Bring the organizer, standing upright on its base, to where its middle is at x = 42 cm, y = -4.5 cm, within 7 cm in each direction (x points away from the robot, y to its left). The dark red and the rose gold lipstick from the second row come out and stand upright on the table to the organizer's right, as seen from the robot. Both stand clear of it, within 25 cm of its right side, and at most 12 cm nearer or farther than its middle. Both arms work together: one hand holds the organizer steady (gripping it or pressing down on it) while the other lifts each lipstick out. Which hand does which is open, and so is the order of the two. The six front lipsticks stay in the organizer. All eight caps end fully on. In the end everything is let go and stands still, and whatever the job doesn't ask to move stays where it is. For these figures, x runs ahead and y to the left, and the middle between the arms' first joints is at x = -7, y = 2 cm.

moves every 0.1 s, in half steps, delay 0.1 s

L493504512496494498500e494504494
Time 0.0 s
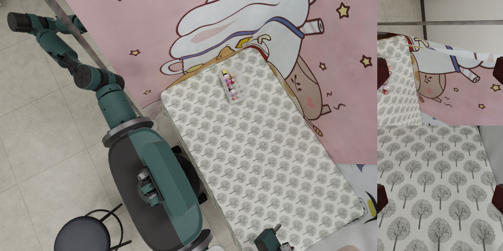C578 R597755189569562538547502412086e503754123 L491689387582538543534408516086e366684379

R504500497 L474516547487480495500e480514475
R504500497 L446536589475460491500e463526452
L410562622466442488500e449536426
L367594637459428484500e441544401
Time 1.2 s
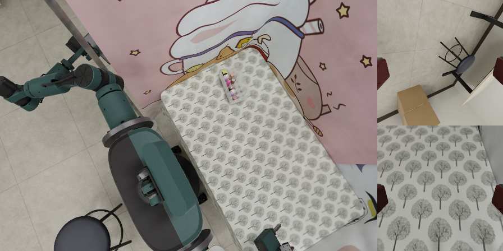C578 R597755189569562538547502412086e503754123 L383775405481579559430447548086e350700311

L380614333478450506500e529498397
L421578365484464507500e525496427
L460542419491480504500e516498459
L487514470497494501500e508500482
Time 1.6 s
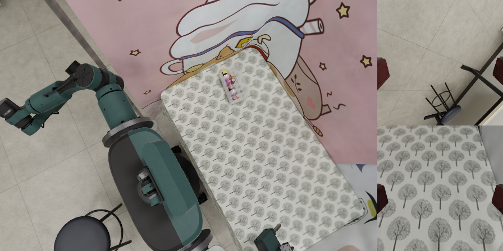C578 R597755189569562538547502412086e503754123 L365793377464584541420449533086e354700294

L497502494
hold
hold
hold
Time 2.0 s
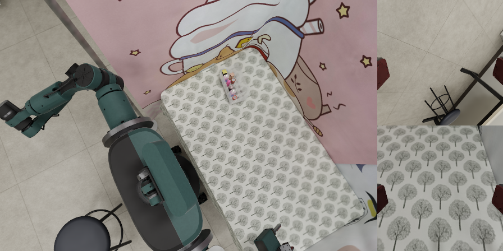C578 R597755189569562538547502412086e503754123 L365794377464584541420450533086e355700292

L503504486497502505460
L507508474495504509460
L520518447491512513461
L528524424488518521479e537530445
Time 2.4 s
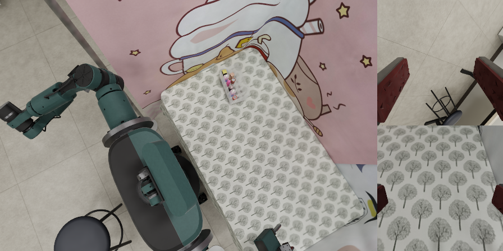C578 R597755189569562538547502412086e503754123 L367795370460583540426446539036e358702288

L543526405486520525500e553538429
L558528391484522525500
L574522390484524521500
L589518394485524515500
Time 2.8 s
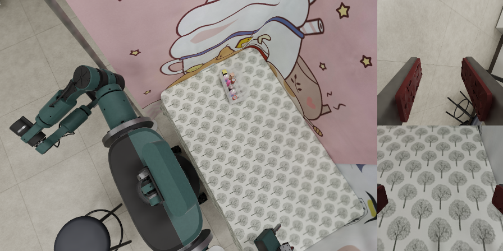C578 R597755189569562538547502412086e503754123 L378801348452579538446439558032e367707275

L604510402487524507500
L616502411488522500500
L623494426490520490500
L632488438492518482500
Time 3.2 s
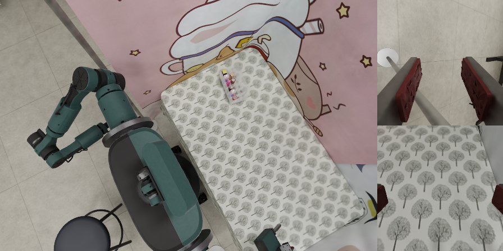C578 R597755189569562538547502412086e503754123 L399802330457581538456444570032e376709266

L636478456494516474500
L641472468495514468500
L640468482496512461500
L643464490496510457500
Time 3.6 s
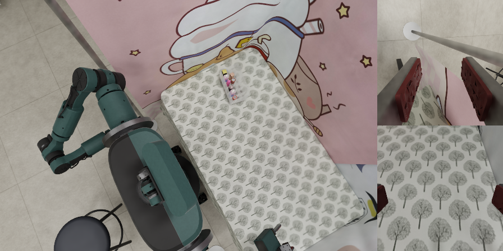C578 R597755189569562538547502412086e503754123 L433796321484591539454458578032e382710262

L641460498497508455500
L641456505497508452500
L641452514497508452500
L640452520498506451500
